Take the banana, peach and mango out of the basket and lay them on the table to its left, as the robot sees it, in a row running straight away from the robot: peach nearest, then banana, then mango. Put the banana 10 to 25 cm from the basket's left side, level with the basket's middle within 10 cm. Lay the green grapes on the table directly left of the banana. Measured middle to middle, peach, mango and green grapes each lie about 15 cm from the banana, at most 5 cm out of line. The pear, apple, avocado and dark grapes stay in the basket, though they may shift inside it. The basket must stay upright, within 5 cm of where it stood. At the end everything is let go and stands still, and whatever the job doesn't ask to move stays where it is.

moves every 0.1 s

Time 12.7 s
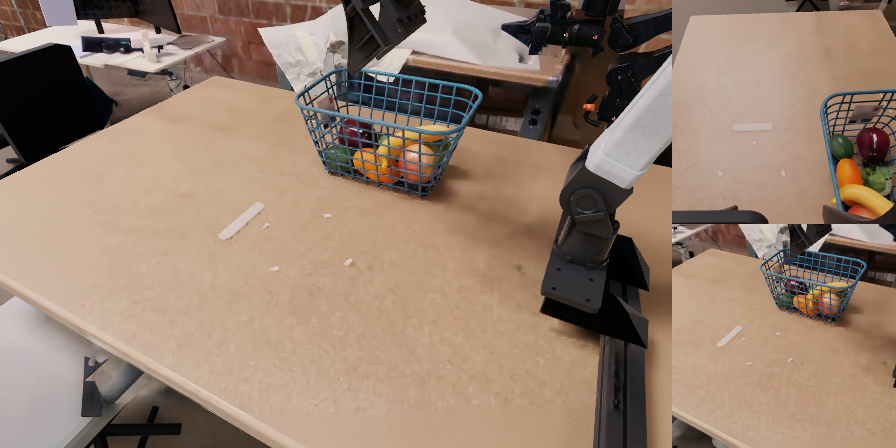C539 R506551405436568535552504586074

R508505511501500501475
R517509523501500502475
R524514531502499503489
R528519532500495499509
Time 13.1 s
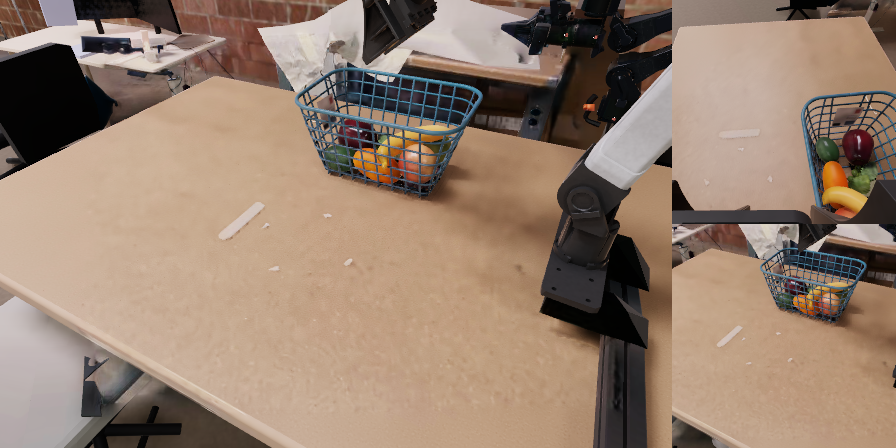C539 R512551413435565540555504583051

R524521528499489497500
R521519526498485495500
R521522524494480491500
R520522523491477487500
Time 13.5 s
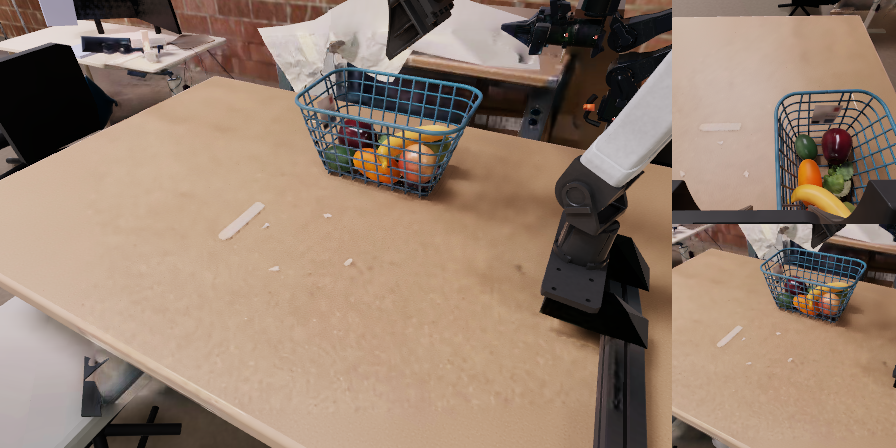C539 R521553426435567535549502587048

R521521517488476484500
R523522509486476482500
R525526502483476480500
R528528499482477479500
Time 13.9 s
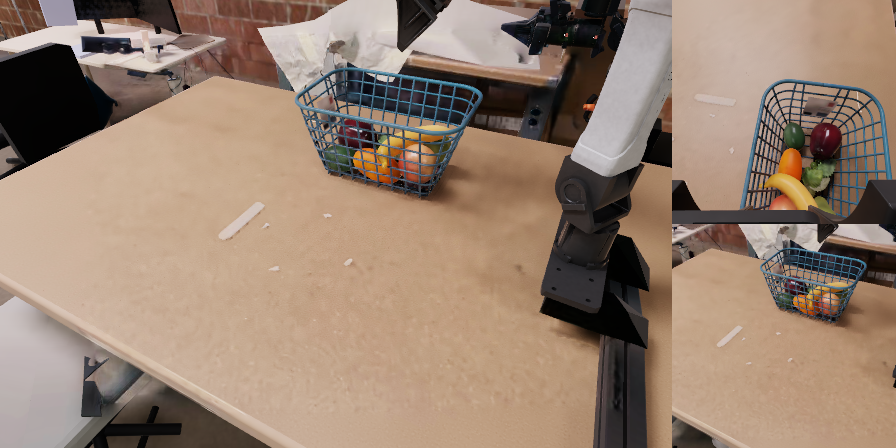C539 R525554435439576522535501594048

R532532500482478478500
R536534501483479477500
R537538503484481478500
R538540506486482478500
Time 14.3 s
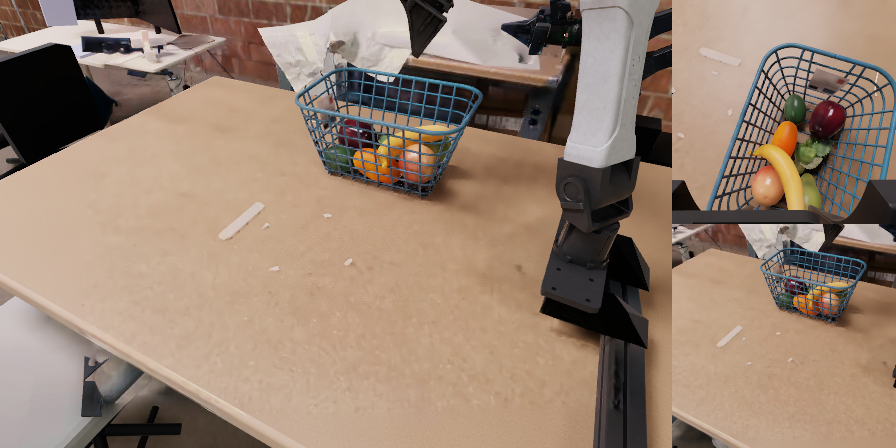C539 R533561443452588504516505599048

R535537504489486480500
R531536503490488482500
R527533502491489484500
R523531503492491486500
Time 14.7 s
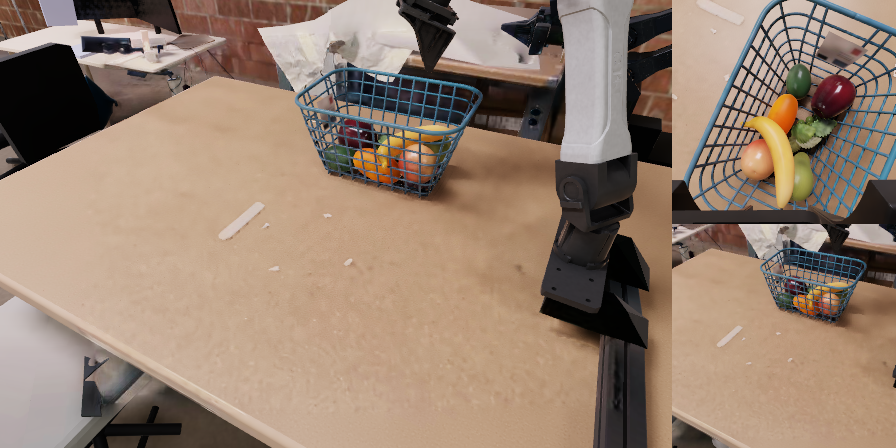C539 R539568447464593495506507600048

R521529503492492487500
R518524500492495489500
R515522498493496491500
R513522495493497492500
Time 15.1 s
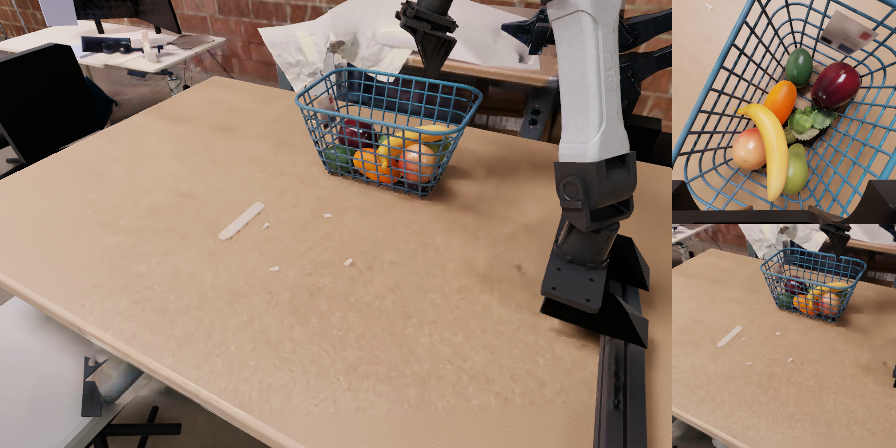C539 R541572449470595493501508600048

R511522494492497492500
R511525494492497492500
R510527494491497492500
R509527494492497493500
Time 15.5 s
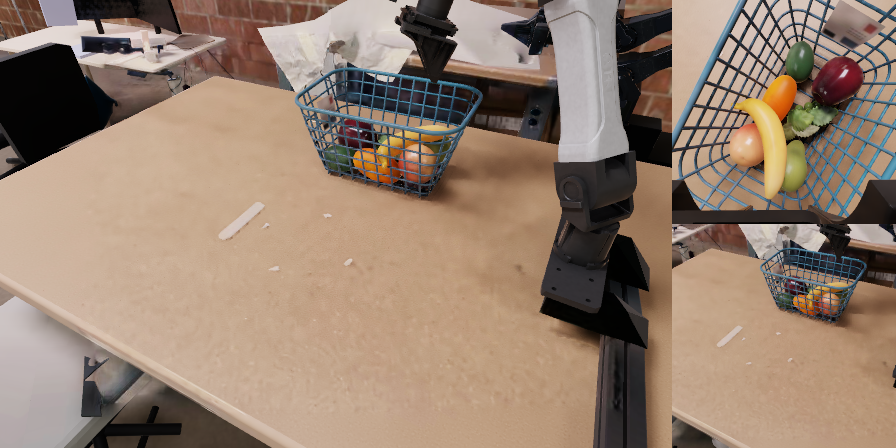C539 R542575449473596492500508600048

R508525493492497493500
R508522493492498494500
R508522492492498494500
R508521492493498495500
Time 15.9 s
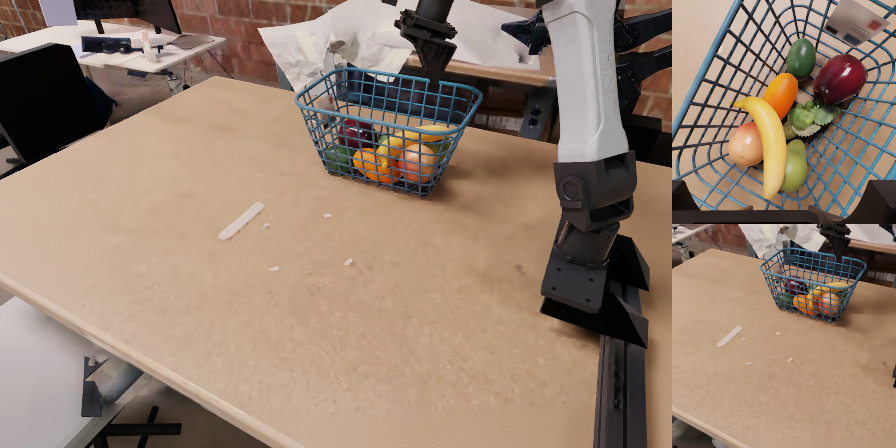C539 R542576450473596491499509600048

R507520492493498495500
R507519492493499495500
R506516494494499496500
R505512494495499497500
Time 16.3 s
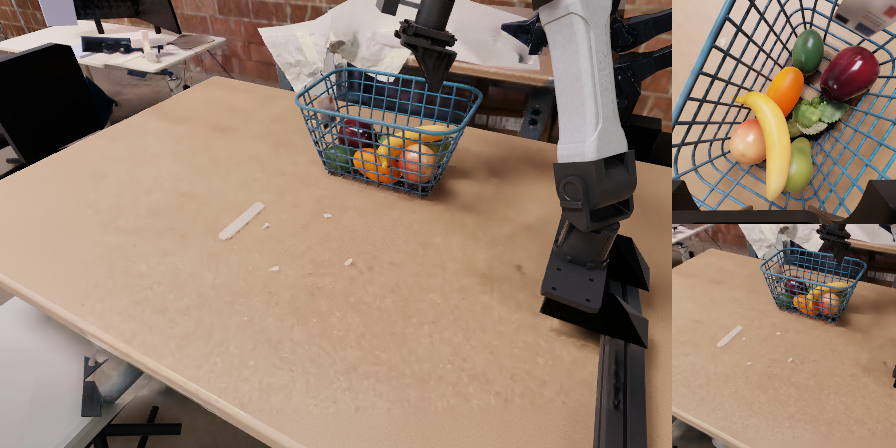C539 R543580449476596487498513599048

R503505495497499498500
R502500496
R501499497
R501499497
R500499498
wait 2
R499512498
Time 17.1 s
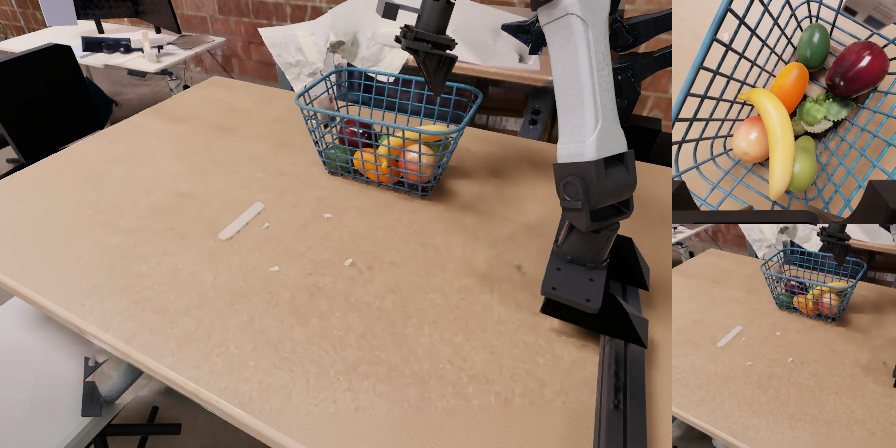C539 R544581448478596485498515599048

R498526497499500499500
R496535497
R492531507505499501500
R489523513507499502500
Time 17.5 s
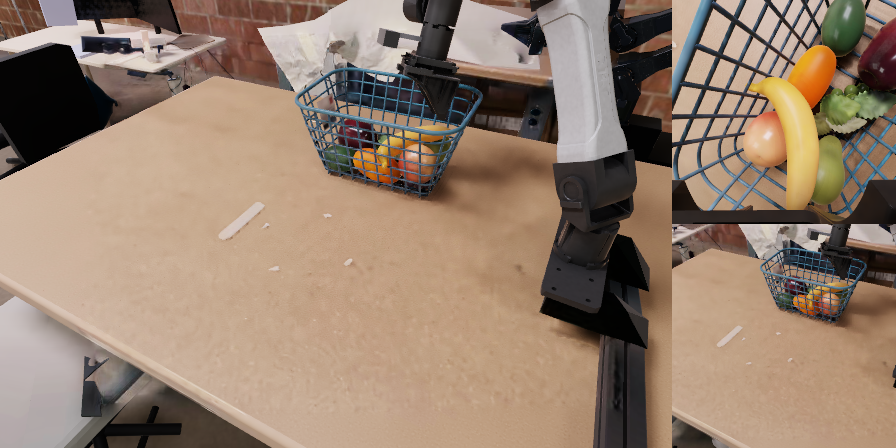C539 R546591442482596476498524597048

R487519515508500502500
R487517515508500503500
R488519512507501502500
R490515511506501502500
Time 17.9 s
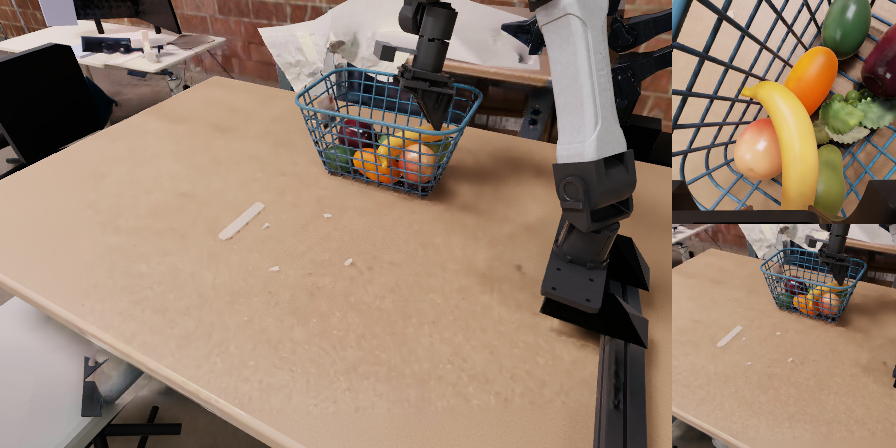C539 R545596442482596478496521598048

R490512512506501502500
R490511513506502502500
R490512510505502502500
R491512509504502502500
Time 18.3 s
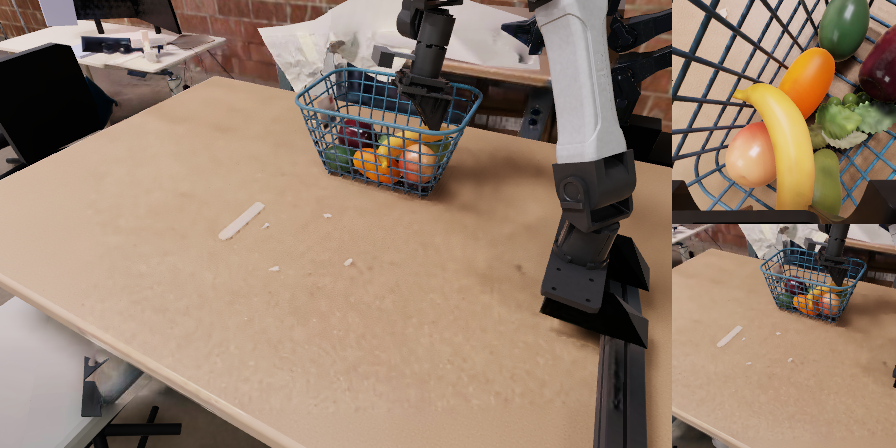C539 R544599443482596481495519598048

R491512508503502502500
R491513507503502502500
R491511506503502502500
R491509506502502502500
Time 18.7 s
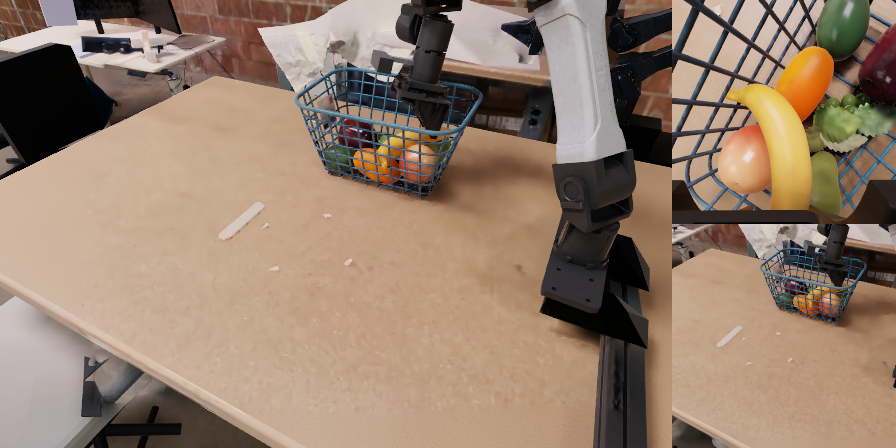C539 R544601443482597482495518598048

R492506506502503502500
R492505506502503502500
R492504506502503502500
R492504506502502502500
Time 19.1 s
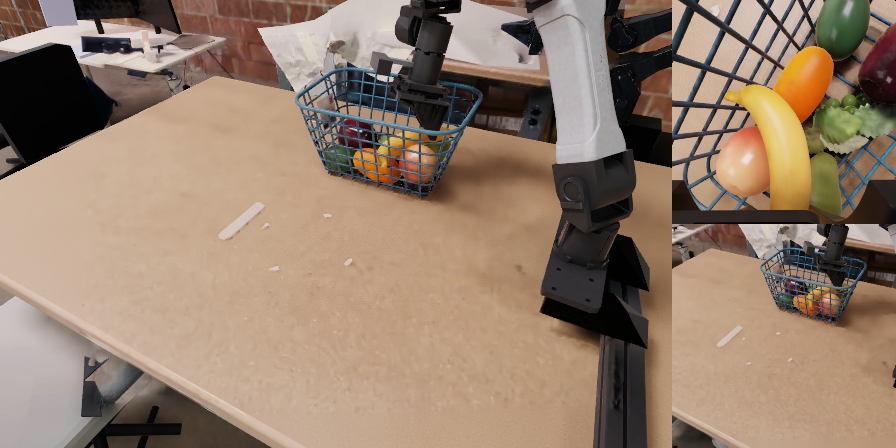C539 R544602444482597482496518598048

R492503505502502502500
R494501504
R496500503
R498499502
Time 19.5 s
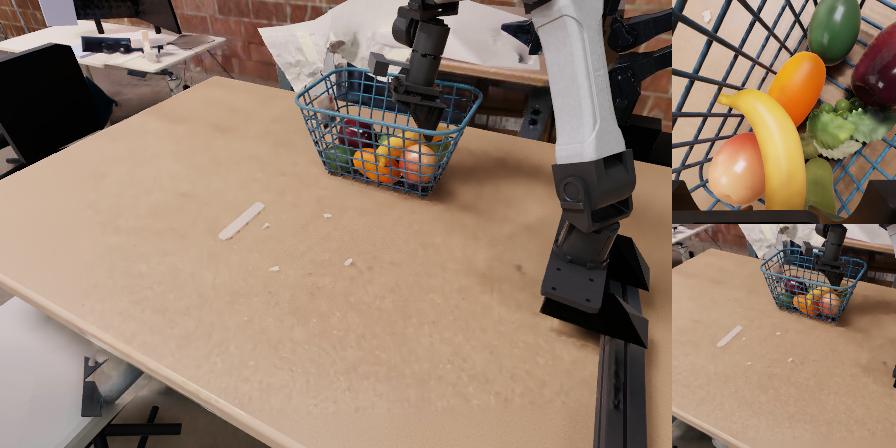C539 R542603445481597484497516599048

hold
hold
hold
R500499499500500500460
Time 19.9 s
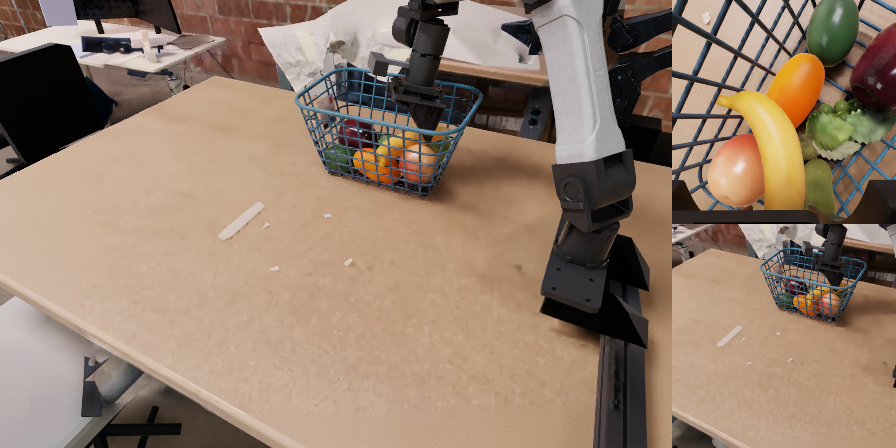C539 R542603445481597484497516599041

R500499500500500500460
R500499499500500500465
R501499499500500500472
R501499499500500500473
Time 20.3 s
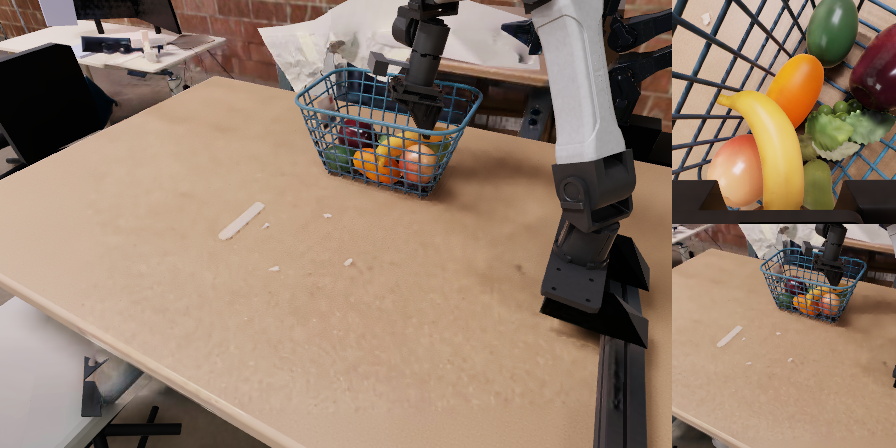C539 R542603445480597484497516599028

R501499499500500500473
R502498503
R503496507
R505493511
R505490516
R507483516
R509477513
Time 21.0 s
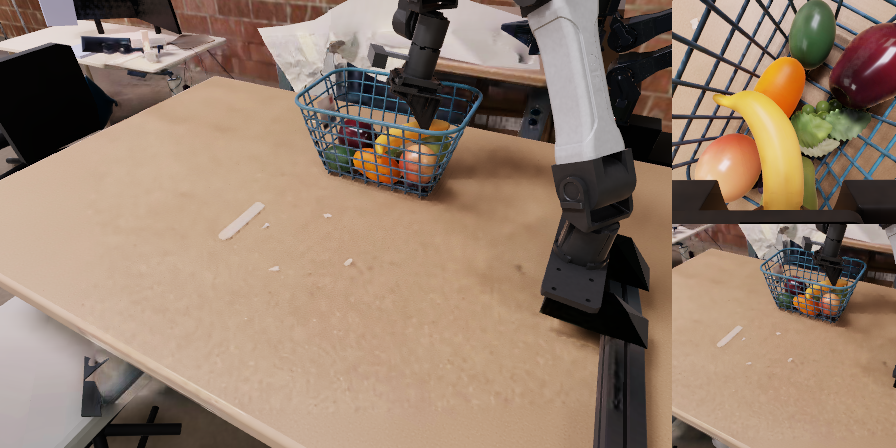C539 R541600450479597487499514599028

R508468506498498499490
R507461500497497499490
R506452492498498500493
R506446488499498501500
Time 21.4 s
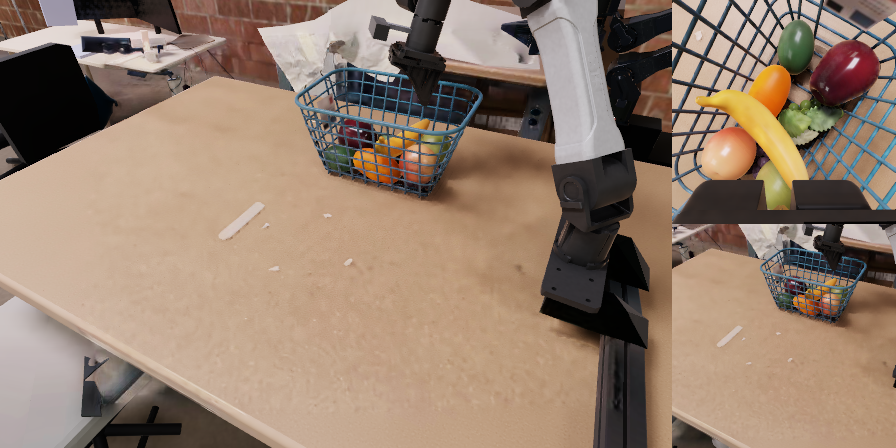C539 R541590454478597489499511599000

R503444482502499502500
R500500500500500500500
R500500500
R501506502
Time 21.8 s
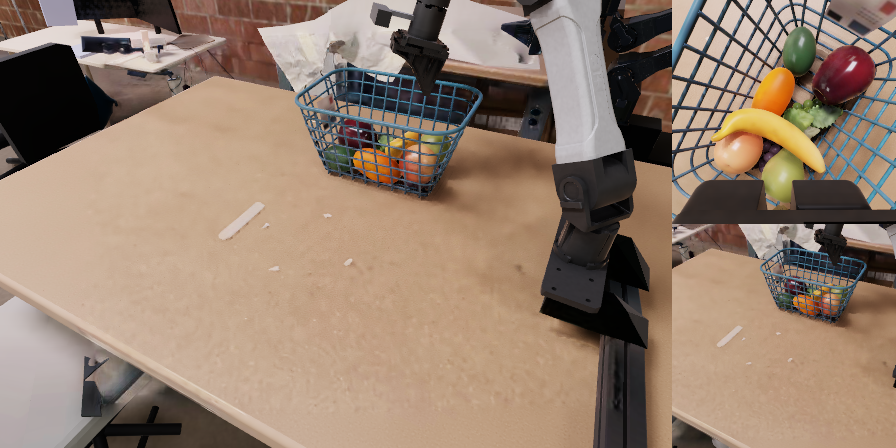C539 R541584452477597488499512599000

R500503501
R501502502
R501502502
R499503501499508500540
R497505499499515500540
R496506499499521500540
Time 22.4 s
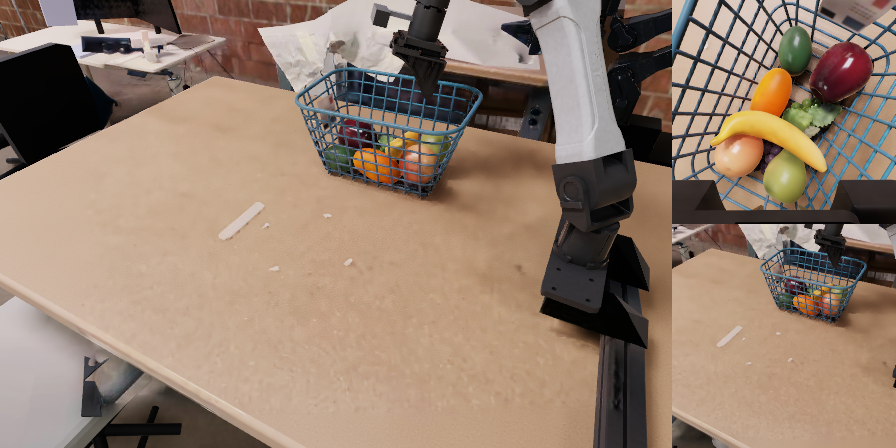C539 R541584452477597489504512599030

R495507498499524500518
R494503499500526500500
R493500500501527500500
R493498501502527500500
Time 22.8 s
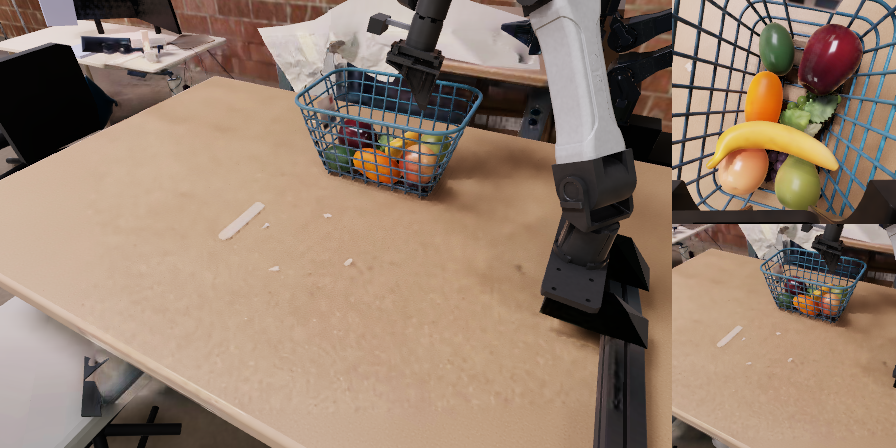C539 R539589451476597490531517594048

R493496501503527500500
R494494501504527500500
R494491502505527499500
R494488503506527499500
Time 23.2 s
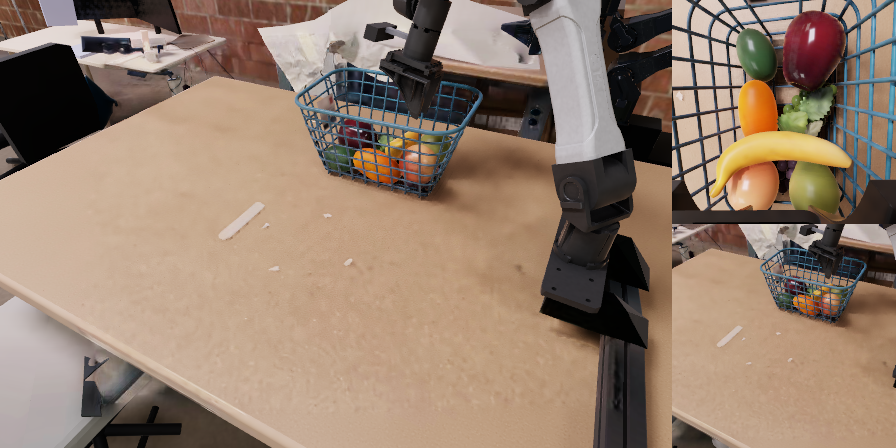C539 R537593449475597493554520582048

R494486504507527499500
R495487504506527499500
R496488503506528499500
R496488504506528499500
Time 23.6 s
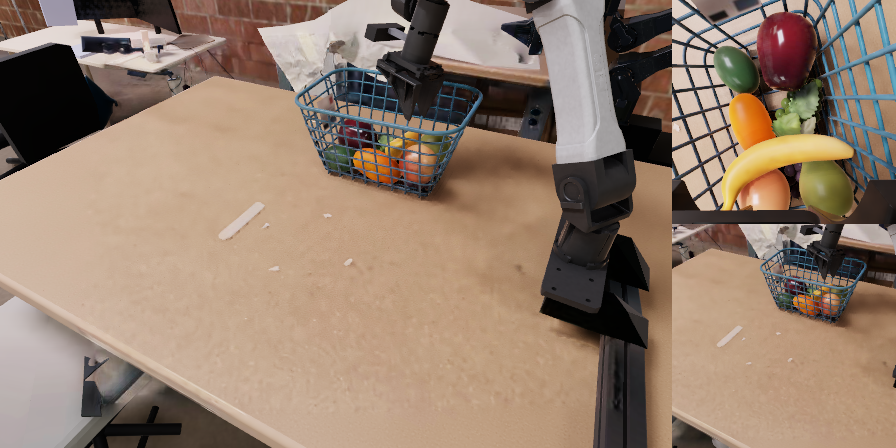C539 R535593449475597498571519568048

R496489503506528499500
R495488504506527499500
R495488504506527499500
R496488504506528499500
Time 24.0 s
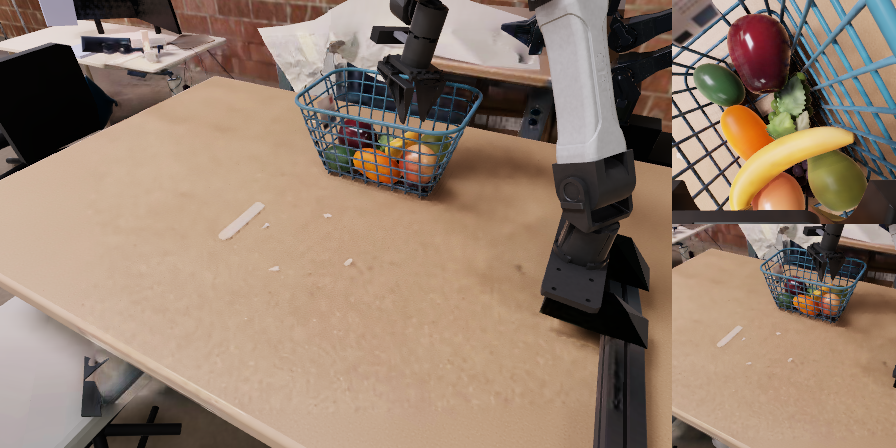C539 R533595448478598503588518545048

R496488503506528499500
R496488503506528499500
R496488504506528499500
R496489504506528499500
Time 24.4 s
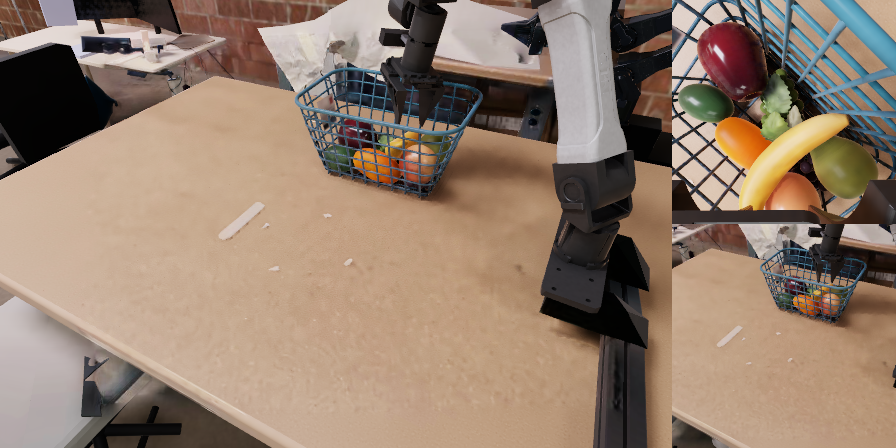C539 R532596448482598507597517520048

R496489504506528499500
R496489504506528499500
R496489504506528499500
R496489504506528499500
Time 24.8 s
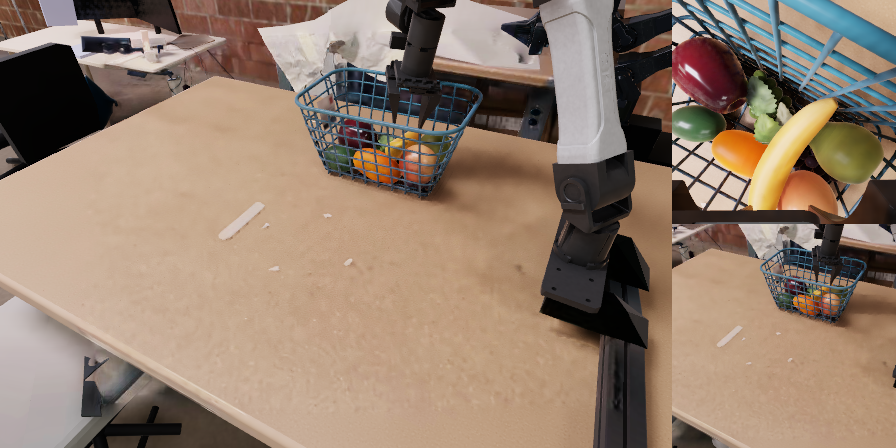C539 R531598447486598511599514494048

R496489504506528499500
R498487505506520499500
R500486506507513499500
R501485507507507500500
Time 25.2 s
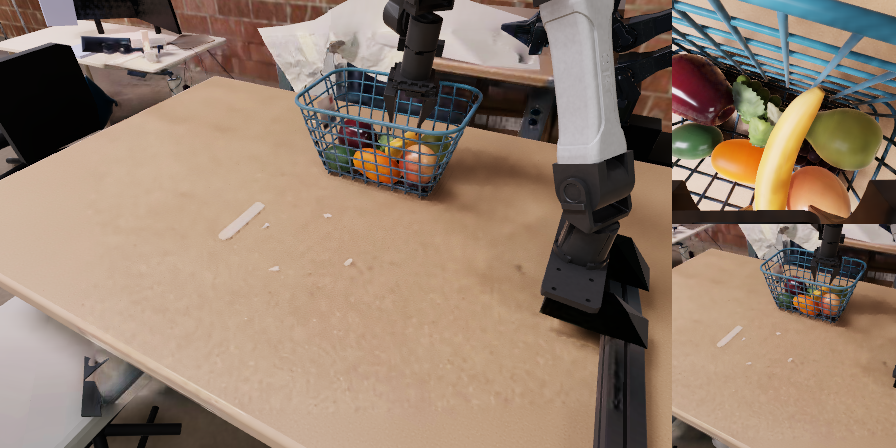C539 R530599447490599512596513476048

R502485506507504500500
R502485506506502500500
R502485506506501499500
R502487505506501499500
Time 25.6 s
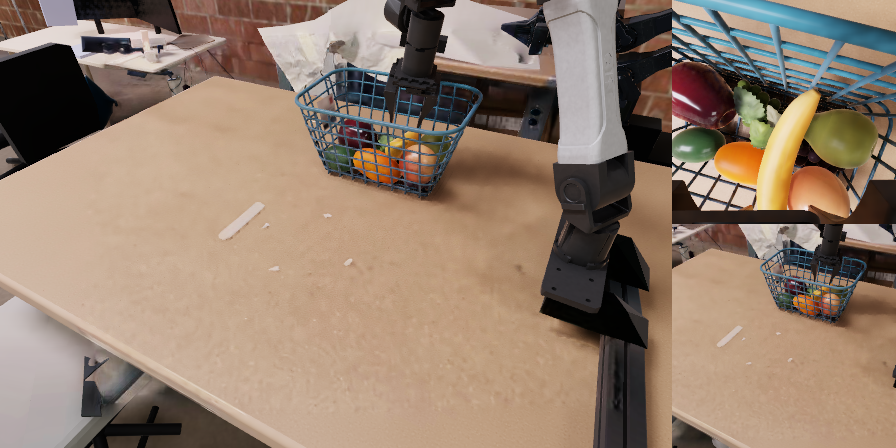C539 R530596448490598516596513475048

R501491504504500500500
R500497502
hold
R500503499
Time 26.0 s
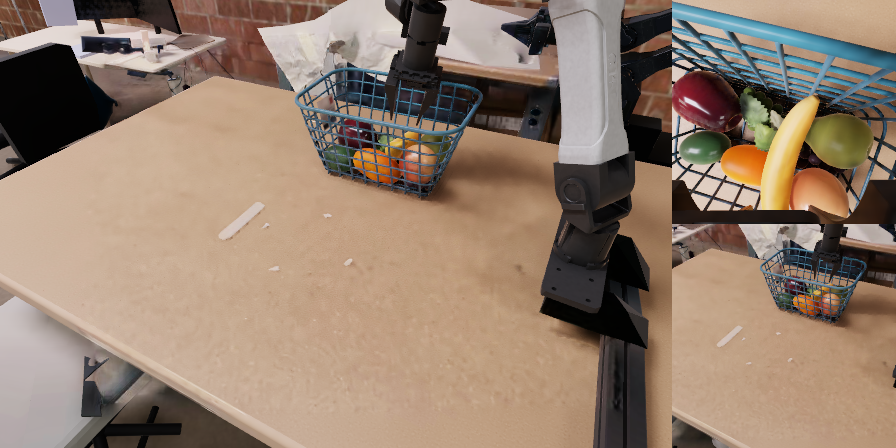C539 R530594449490598519596515475048

R501503498
R501503498
R501503499
R500502499
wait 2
R499514504499501499500
R499525508
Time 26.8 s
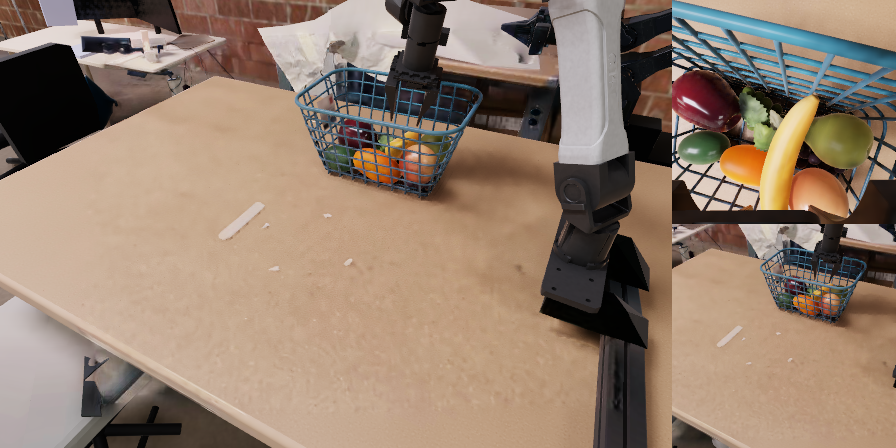C539 R530595449490598520596515475048

R499528508499502498500
R501534507498502498500
R502533506498502497500
R501530506498502498500
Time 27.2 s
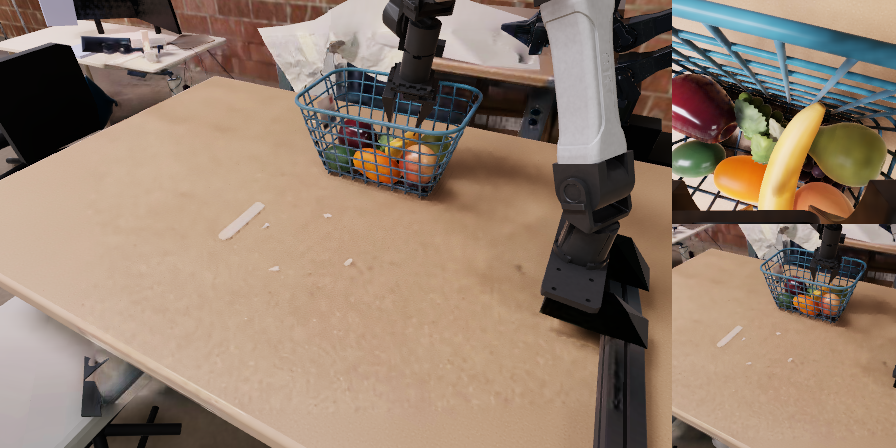C539 R530601451491598519596514475048

R501524506
R502522505
R502521503
R502522502
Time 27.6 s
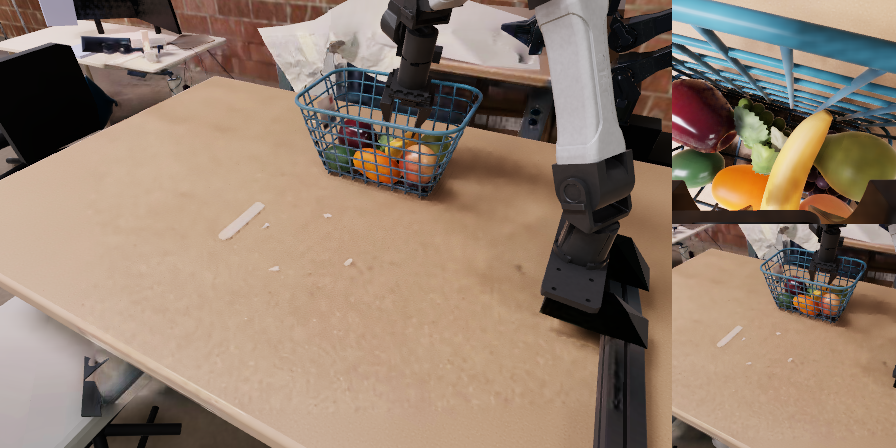C539 R529604452490597520596515475048

R502522501498501498500
R502522501498501498500
R502521501498501498500
R503519501498502498500
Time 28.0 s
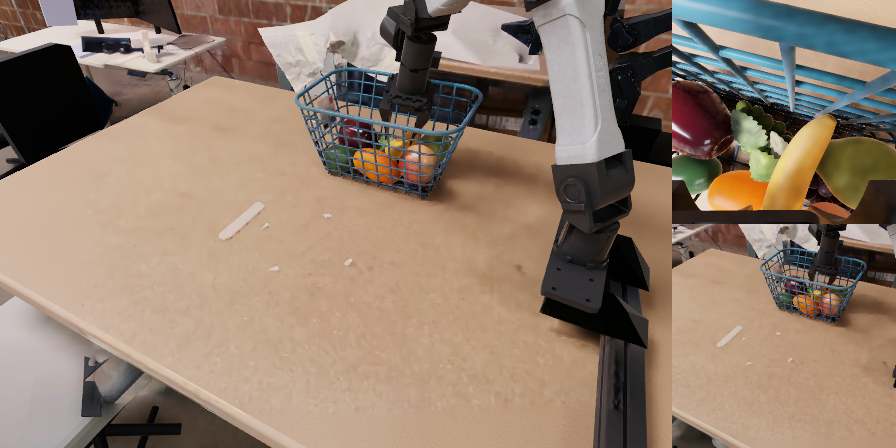C539 R529607453490597520596515475048

R503517501497501498500
R504515500497502498500
R503513500497501498500
R502511500
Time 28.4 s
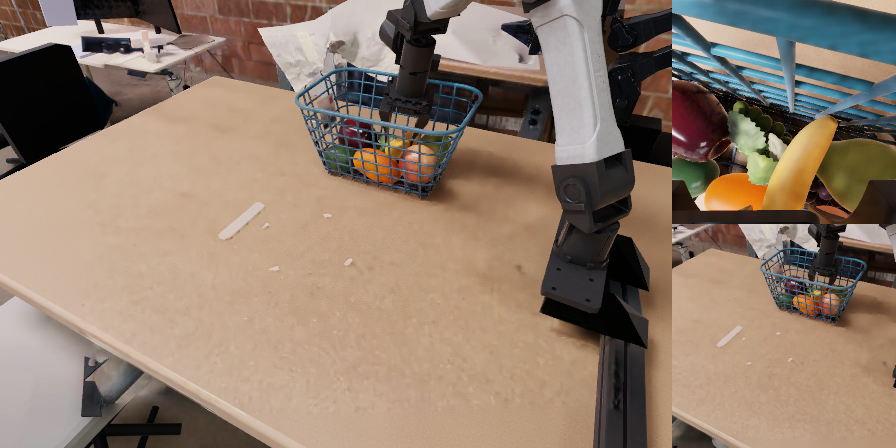C539 R529609453491598520596514474048

R502511500
R502509500
R501504501
R500499503
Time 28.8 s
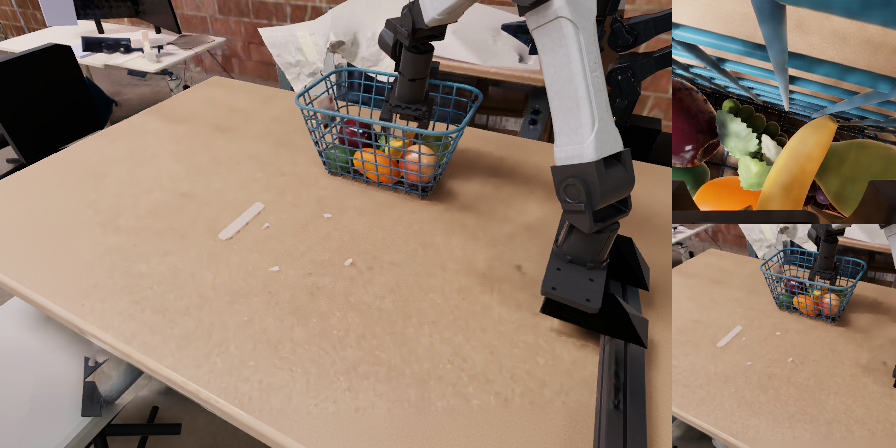C539 R529612452493598517596512474048

R500498503
R500498503
R499498503
R500498503
R500498502
hold
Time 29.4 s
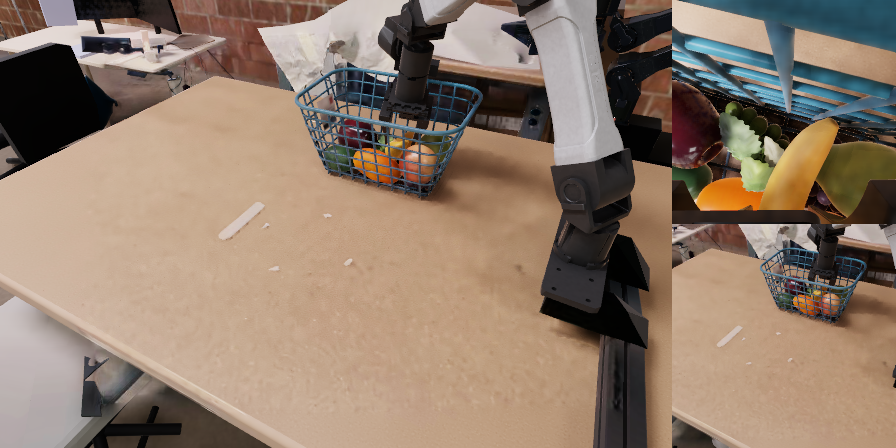C539 R529611453492598518596512474048

hold
hold
R500500500500501500460
R500500500500500500460
R501500500500500500464
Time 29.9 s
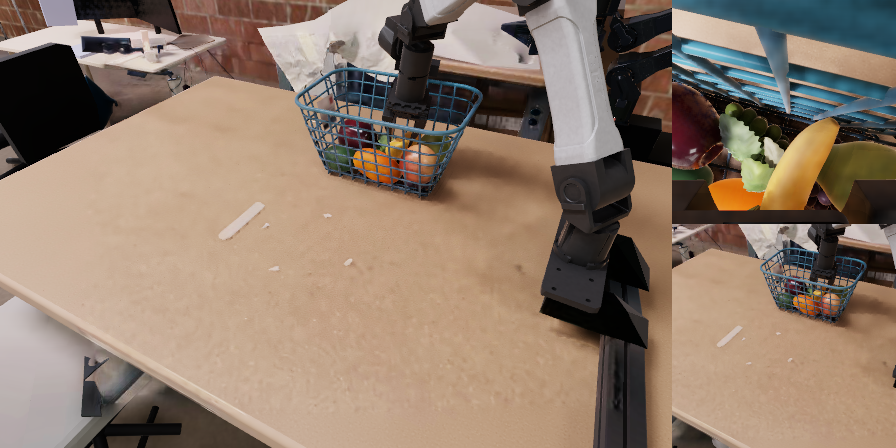C539 R529611453492598518595513473035

R501500499500500500466
R501500499500500500466
R501500499500500500466
R499497497
R498494495
R497488493
R497482491
R496474490
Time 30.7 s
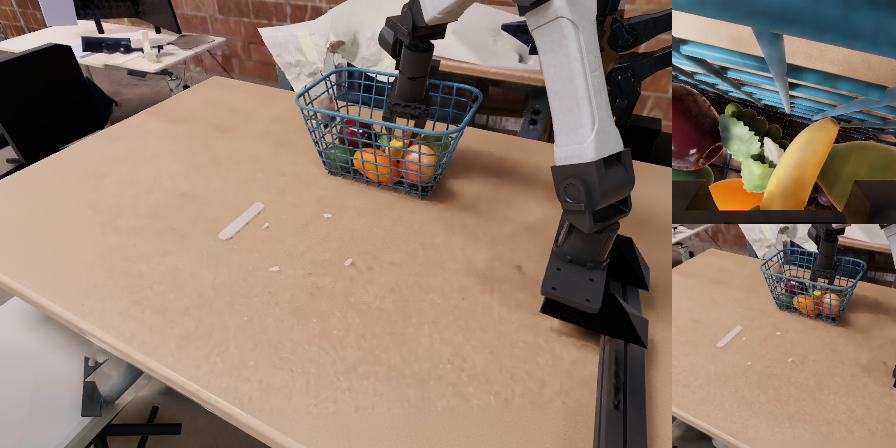C539 R529611453492598518595513473035

R497465489
R497453489
R496444491
R491435488502495502490
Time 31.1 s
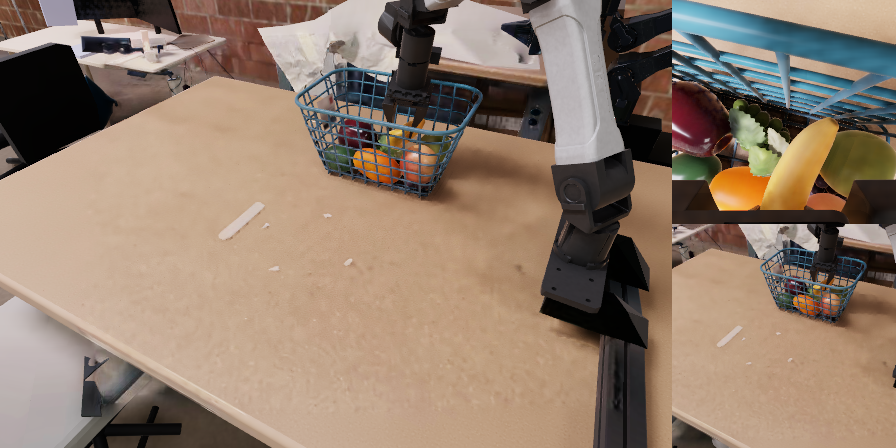C539 R529603453493598518595512472034

R489431481502492504490
R485433469501487505490
R482437460501483506490
R478447453501480507490
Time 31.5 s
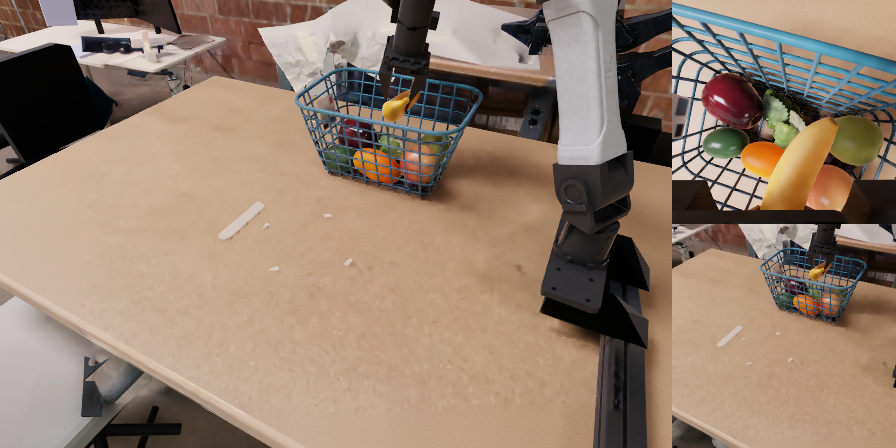C539 R525586449488597522597516480034

R475456450502478508490
R479467455501481508490
R481477452501480507490
R480485451501478507490
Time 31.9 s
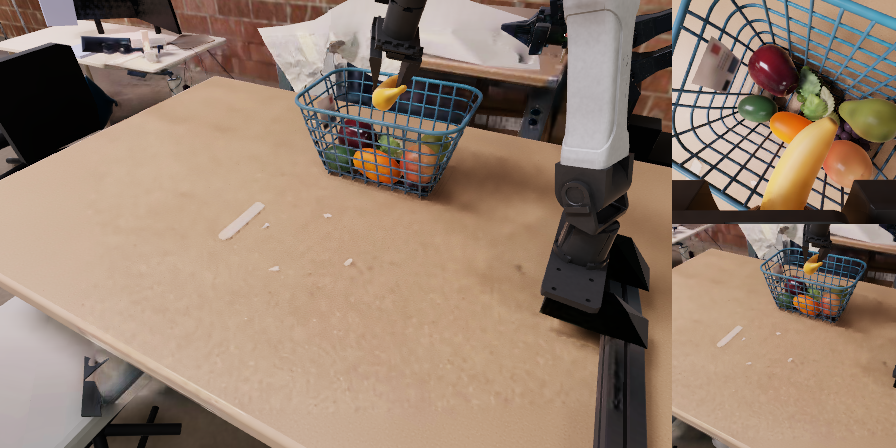C539 R518577438479595523598522497034

R483489458502481507490
R476488460504479509490
R473487461506478511490
R477488468505481510490
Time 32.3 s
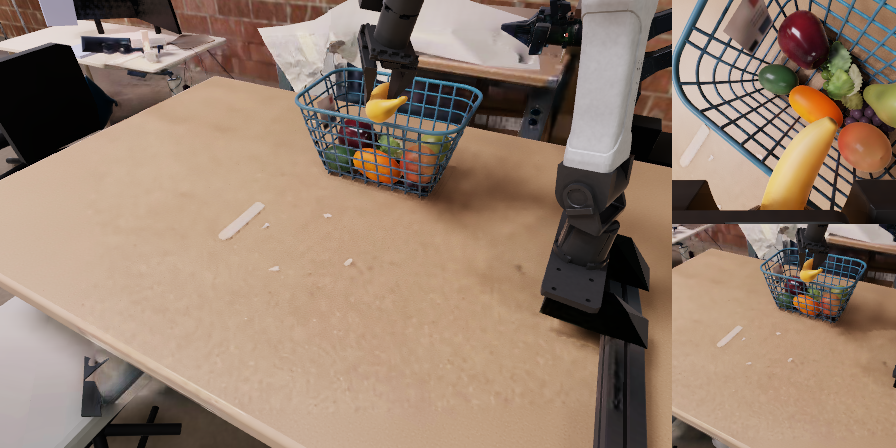C539 R513577426473594520596525514034

R474492464504479510490
R473496463504478511490
R478498466503480509490
R476501463501479510490
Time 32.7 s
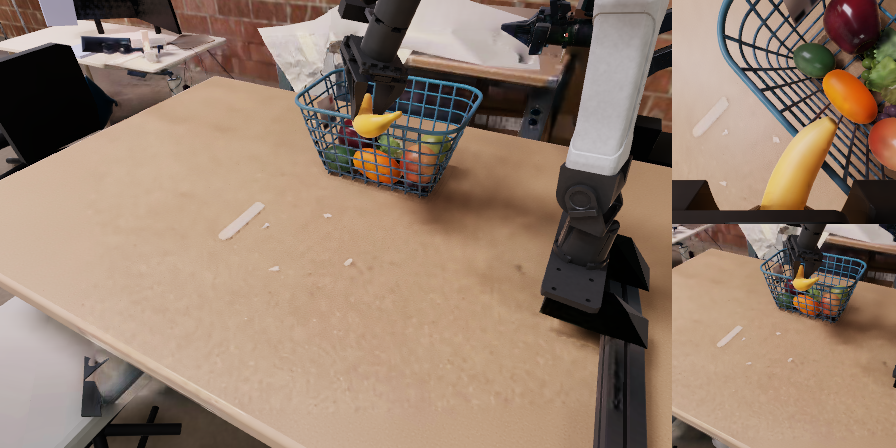C539 R506579417465592516591529530034

R474502464500478511490
R478502467499480510490
R477506463497479511490
R476510463496479511490
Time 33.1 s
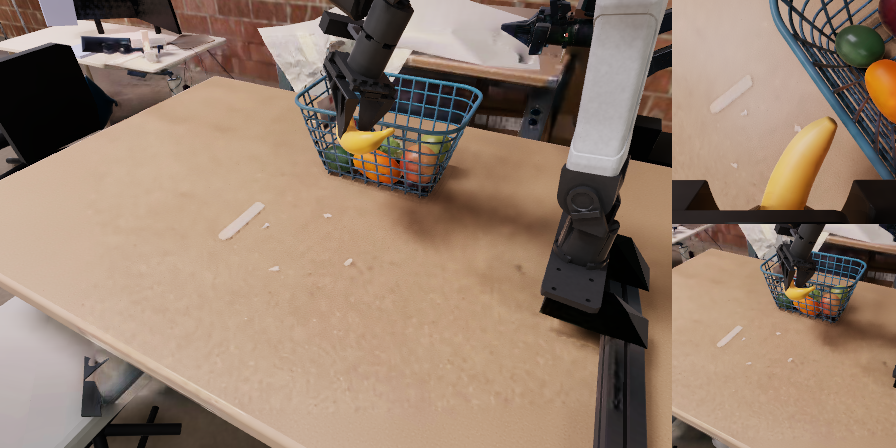C539 R501583408458591508583534543034

R478512464496480510490
R478516464495479510490
R477522464494479510490
R479528465493480509490
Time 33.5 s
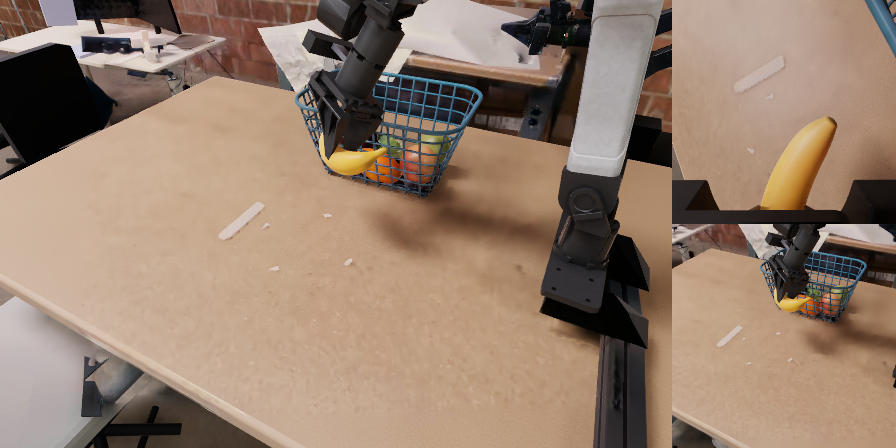C539 R495588399452588498573542554034

R480534464493480508490
R480534464493481509490
R479534464494481510490
R483522472496485509490
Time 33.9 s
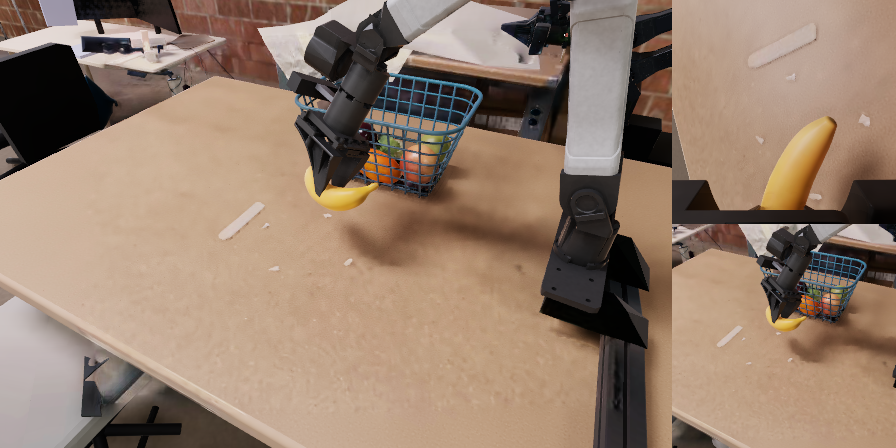C539 R491599391450585485564548561034

R484523474497486509490
R484526475498486509490
R487526477498487508490
R491529476498489506490
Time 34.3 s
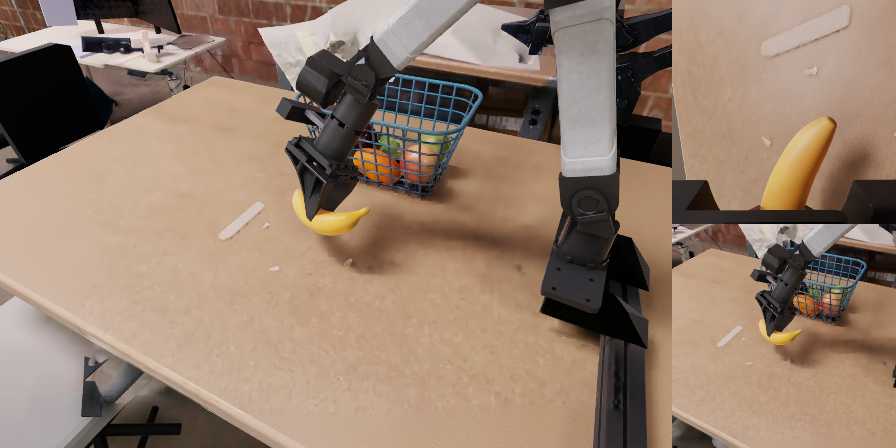C539 R487608386448583480556551565034

R492527479498491505490
R492519483499493505490
R493518485499494505490
R495516486498495504490
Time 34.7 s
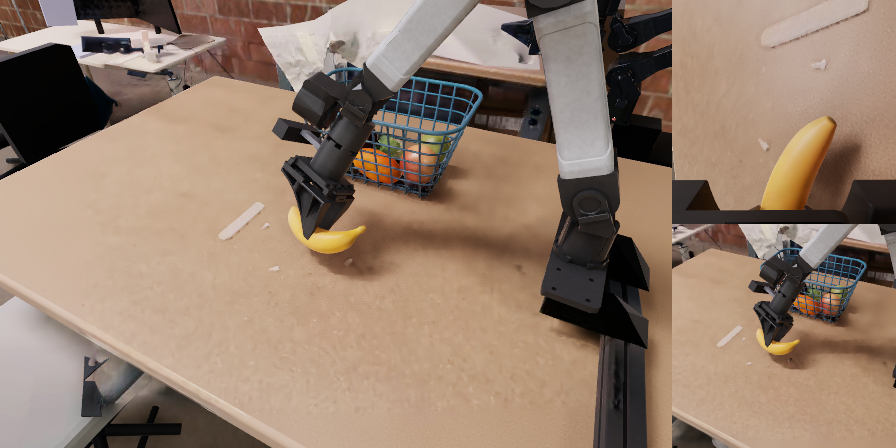C539 R485614384447582479553552567034

R497514487498496504490
R499514486498496502490
R500513486497496502490
R500512486497496502490
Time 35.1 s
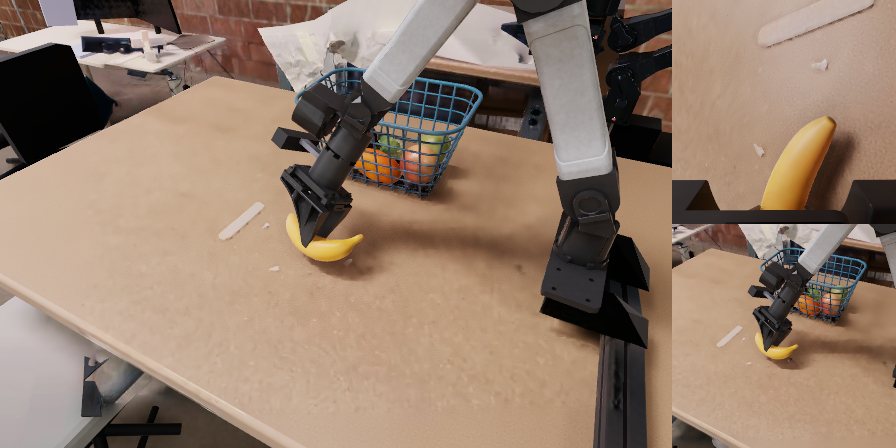C539 R484618383446581479552552568034

R501512487497496502490
R502511487497496501490
R502509487497496501490
R502508487497496501490
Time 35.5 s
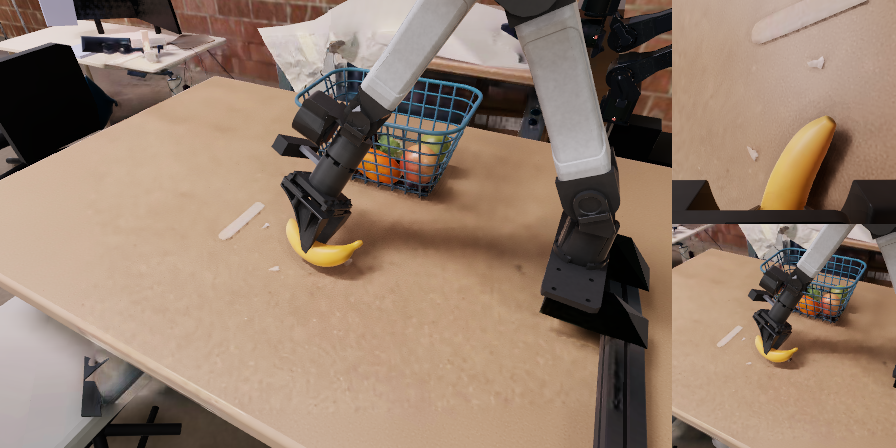C539 R484621383446581479552552568034

R503508487497496501490
R503507487497496501490
R504506486497496501490
R504504486497496501490
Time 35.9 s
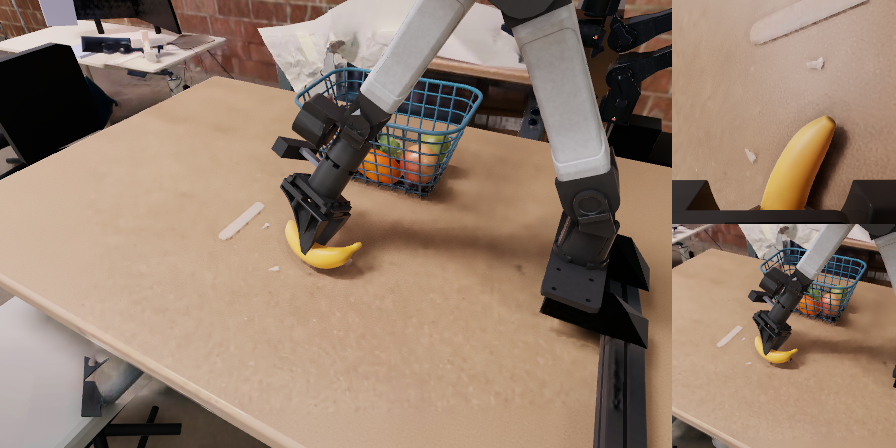C539 R484622384445581479551552568034

R504504486497496501490
R504504486497496500490
R504504486497496500490
R505504487497497500490
